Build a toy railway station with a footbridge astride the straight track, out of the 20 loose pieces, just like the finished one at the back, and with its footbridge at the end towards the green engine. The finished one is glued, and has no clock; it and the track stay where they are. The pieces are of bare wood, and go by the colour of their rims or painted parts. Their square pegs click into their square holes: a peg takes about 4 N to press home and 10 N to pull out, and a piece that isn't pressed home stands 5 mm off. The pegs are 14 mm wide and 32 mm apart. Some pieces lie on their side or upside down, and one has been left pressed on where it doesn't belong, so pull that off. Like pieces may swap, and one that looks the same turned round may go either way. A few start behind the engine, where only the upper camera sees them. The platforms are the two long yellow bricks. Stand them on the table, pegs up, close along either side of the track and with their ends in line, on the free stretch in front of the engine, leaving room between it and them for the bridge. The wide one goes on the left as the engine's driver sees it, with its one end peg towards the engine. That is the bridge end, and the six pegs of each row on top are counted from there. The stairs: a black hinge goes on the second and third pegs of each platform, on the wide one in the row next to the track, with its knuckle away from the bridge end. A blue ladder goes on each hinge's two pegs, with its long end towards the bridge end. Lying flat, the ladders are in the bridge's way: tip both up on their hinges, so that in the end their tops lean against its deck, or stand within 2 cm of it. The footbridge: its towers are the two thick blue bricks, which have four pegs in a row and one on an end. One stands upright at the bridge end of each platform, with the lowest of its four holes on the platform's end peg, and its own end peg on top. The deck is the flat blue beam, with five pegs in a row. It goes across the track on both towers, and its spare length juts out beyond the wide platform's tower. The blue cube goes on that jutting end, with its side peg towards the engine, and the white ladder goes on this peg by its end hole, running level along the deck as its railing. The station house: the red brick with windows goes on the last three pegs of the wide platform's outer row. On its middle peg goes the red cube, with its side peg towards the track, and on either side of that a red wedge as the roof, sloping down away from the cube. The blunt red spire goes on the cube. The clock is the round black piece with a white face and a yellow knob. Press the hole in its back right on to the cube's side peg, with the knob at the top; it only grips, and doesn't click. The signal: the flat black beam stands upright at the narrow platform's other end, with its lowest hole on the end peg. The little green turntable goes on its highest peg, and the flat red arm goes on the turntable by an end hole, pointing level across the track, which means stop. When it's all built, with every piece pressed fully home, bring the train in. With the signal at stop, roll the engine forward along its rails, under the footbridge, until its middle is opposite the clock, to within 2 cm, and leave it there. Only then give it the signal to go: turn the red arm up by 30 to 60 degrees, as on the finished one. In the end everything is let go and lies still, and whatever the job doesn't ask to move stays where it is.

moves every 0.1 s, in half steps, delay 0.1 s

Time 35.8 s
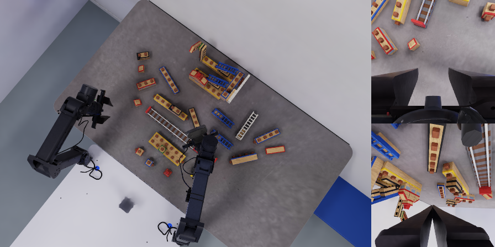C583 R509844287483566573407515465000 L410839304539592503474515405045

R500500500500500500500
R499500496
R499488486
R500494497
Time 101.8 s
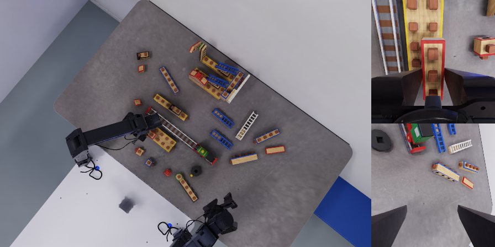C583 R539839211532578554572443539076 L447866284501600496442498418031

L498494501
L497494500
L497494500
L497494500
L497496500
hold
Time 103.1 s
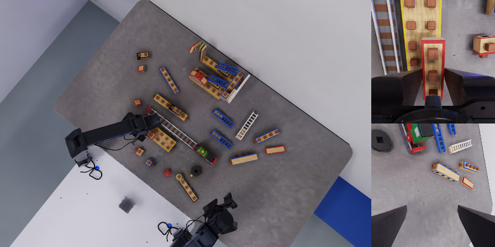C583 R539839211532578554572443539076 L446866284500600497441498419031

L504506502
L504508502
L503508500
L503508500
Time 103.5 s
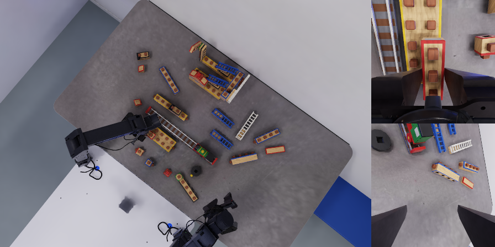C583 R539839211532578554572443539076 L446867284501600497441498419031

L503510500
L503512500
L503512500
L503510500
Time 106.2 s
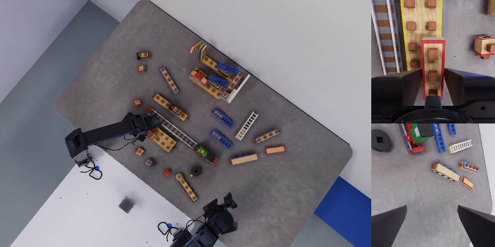C583 R539839211532578554572443539076 L447867284502600497441498419032

hold
L500500503
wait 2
L500502500
L500504500
L500506500
L500508500
L500510500
L499512498
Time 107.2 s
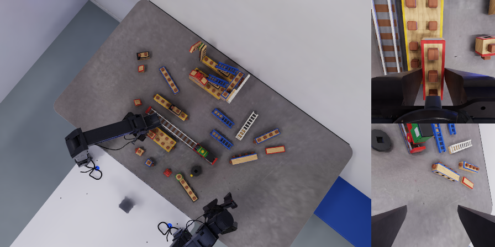C583 R539839211532578554572443539076 L447867284502600496442498419032

L499512498
L497508500
L497506500
L497504500
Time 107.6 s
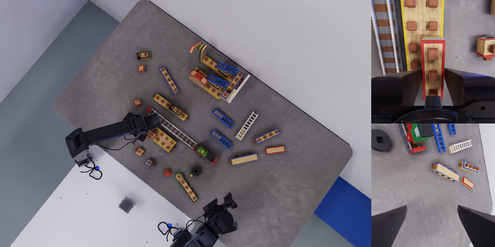C583 R539839211532578554572443539076 L447868284502600497442499419032

L497504500
L497504500
L497504500
hold
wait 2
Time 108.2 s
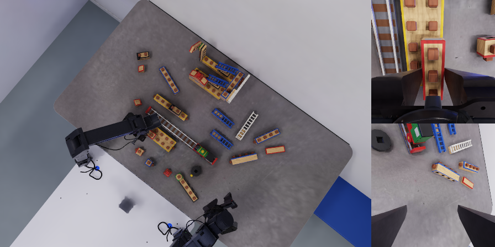C583 R539839211532578554572443539076 L447869284502600497441498419032

L493512497498500504490
L488524497497500507490
L485530496496500508490
L479536495493500510490
L478534494496500508490
L474530492499500508490
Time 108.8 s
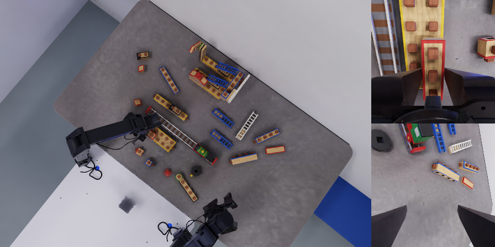C583 R539839211532578554572443539076 L447870284503600495441498419032

L477526492501500512490
L480526492503500515490
L481526494500500517490
L482526496497500517490
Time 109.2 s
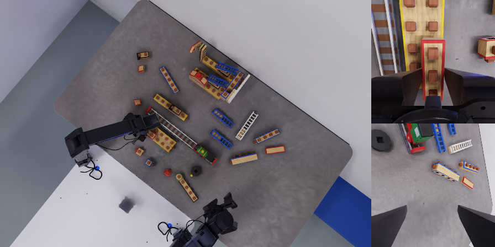C583 R539839211532578554572443539076 L447870284503600496441499419032

L488518497497500510490
L492510499500500503490
L497504500500500500490
L501498502500500497490
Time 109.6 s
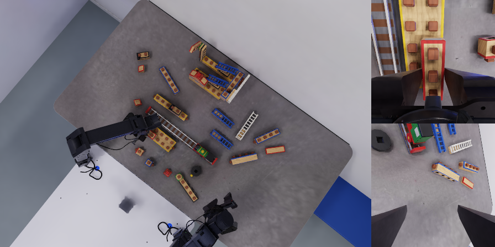C583 R539839211532578554572443539076 L447870284502600496441498419032

hold
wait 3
L500502500500500500515
L500500500500500500515
L500500500500500500513
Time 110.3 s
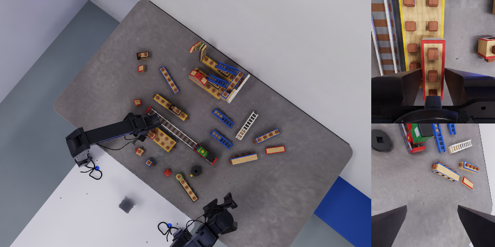C583 R539839211532578554572443539076 L446871284502600496441498419037

hold
hold
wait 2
L503496500
L502494499
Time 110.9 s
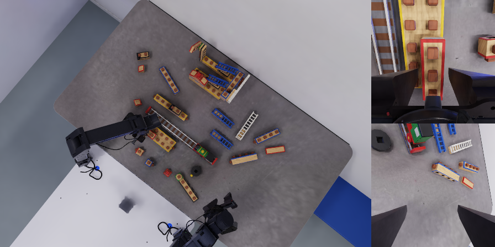C583 R539839211532578554572443539076 L446871284502600496442498419045

L499472498
L499452498
L496446495497516492500
L493454490495528486500
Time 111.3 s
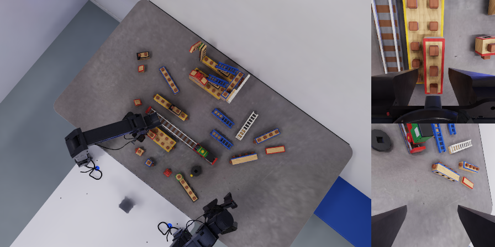C583 R539839211532578554572443539076 L447865284503600496440498420045

L490470490494536482500
L490482490496538481500
L496486491496540478500
L499484491498540477500
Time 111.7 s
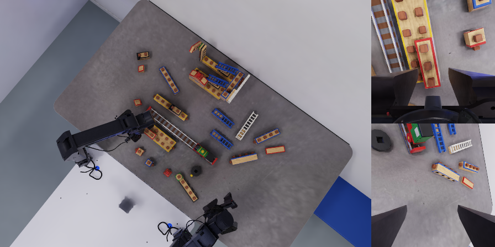C583 R539839211532578554572443539076 L444860283512599491425503434045

L500484493502540476500
L498484494504540475500
L498486494504540475500
L501486494506538474500
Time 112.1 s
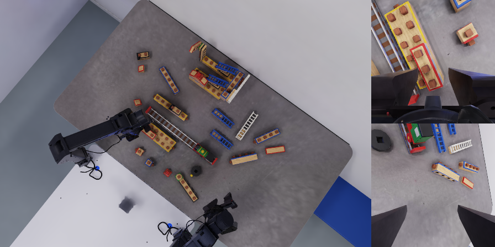C583 R539839211532578554572443539076 L443858281522597486412513454045

L500488493507538475500
L501486494508538474500
L501488494510538473500
L501488494510540473500
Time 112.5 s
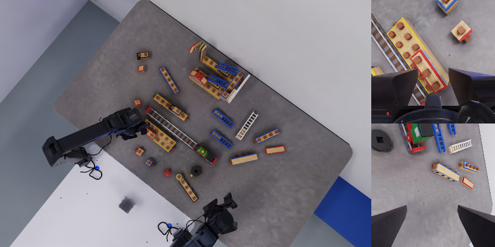C583 R539839211532578554572443539076 L441857280532593482407527475045

L501490494513538473500
L501490494513538473500
L502490496514538472500
L502490496516538471500
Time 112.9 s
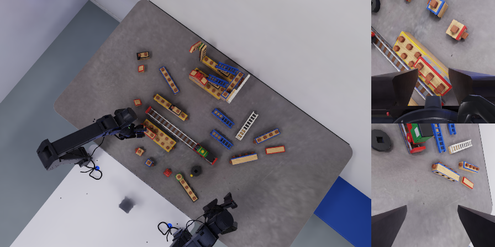C583 R539839211532578554572443539076 L440856279540589479409541498045

L504492495517538473500
L504492495519536471500
L502492496519536471500
L502490496519536471500
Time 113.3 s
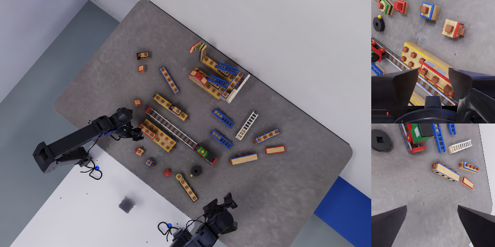C583 R539839211532578554572443539076 L439857278548585477417552521045

L504490495520536470500
L503490493522534469500
L503490493522534469500
L504488495522534469500
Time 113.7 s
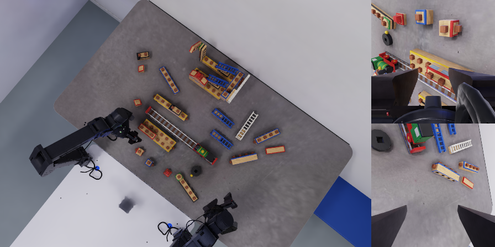C583 R539839211532578554572443539076 L439857277555580475432560543045

L504488495524534468500
L502488496525532467500
L502488496526532468500
L504488495526532468500
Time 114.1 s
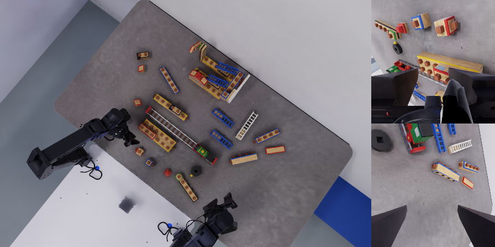C583 R539839211532578554572443539076 L438857276561574473452563561045

L503488493526532468500
L503488493528530467500
L503488493528530467500
L503488493528530467500
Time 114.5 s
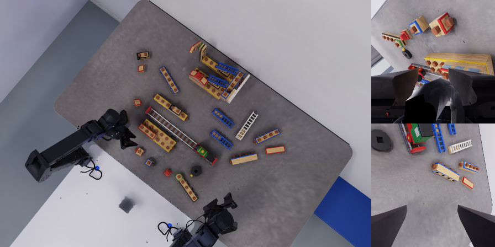C583 R539839211532578554572443539076 L438856275567568472473558577045

L503492493528530467500
L500492493530530466500
L500496493531530468500
L501498492531530468500
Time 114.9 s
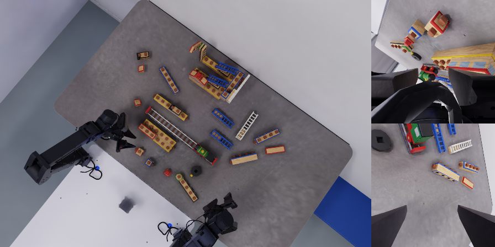C583 R539839211532578554572443539076 L437857274572562470496548588045

L500502490528530467500
L499506491528530467500
L497512490528530467500
L496516488527530466500
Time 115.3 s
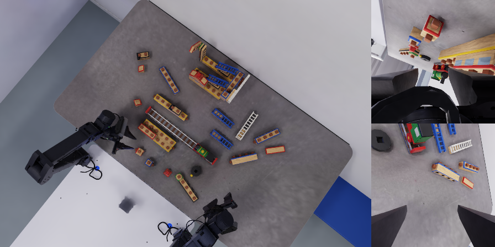C583 R539839211532578554572443539076 L436859272576555466517533593045

L495522486523530466500
L496522488519528469500
L497516490517522473500
L501510492512518476500
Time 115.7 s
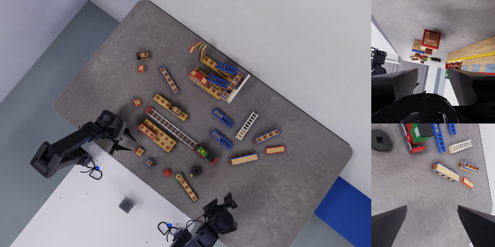C583 R539839211532578554572443539076 L435865270578548459536519591045

L503508493509514479500
L501506494506510481500
L500504493506510481500
L500504493505508484500
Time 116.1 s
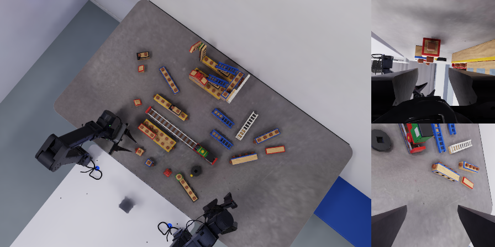C583 R539839211532578554572443539076 L435868269578544456544511589045

L500504493505508484500
L501502494504508485500
L500498497501506487500
L502492499500502490500
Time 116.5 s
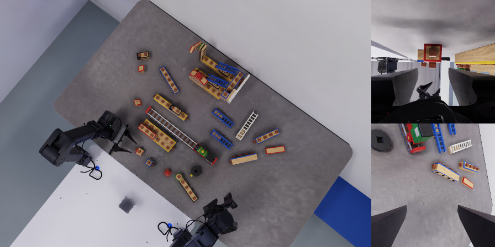C583 R539839211532578554572443539076 L435871268578541453548507587045

L503488500501502492500
L503488498500502493500
L503490498498500494500
L503490498498500494500
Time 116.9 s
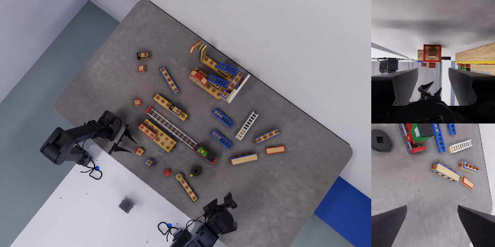C583 R539839211532578554572443539076 L435871268579540453549505587045

L502492499
L500496497
hold
hold
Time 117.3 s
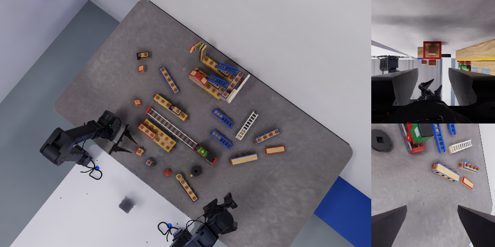C583 R539839211532578554572443539076 L435870267580538453549504587045

hold
hold
L510514493502502499500
L518526487503502498500
L521530488505502496500
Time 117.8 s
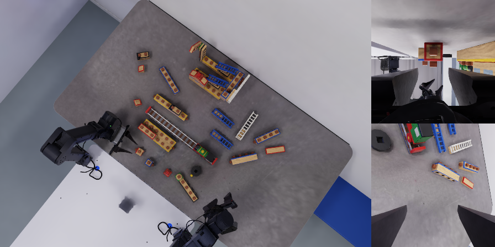C583 R539839211532578554572443539076 L436871266579537452550504586045

L519526496506500495500
L513518501
L513516501
L512516499500498503500
